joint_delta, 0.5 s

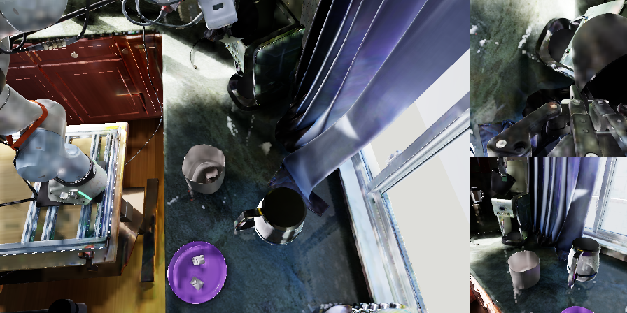R joints 4 -7 6 -93 18 99 46, 546 180 456, 14 34 -93, 59 73 36, 6. Camera 520 -470 1023, 3 44 -89, 100 -7 0

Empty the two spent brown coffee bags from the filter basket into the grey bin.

R548582569605315542566494
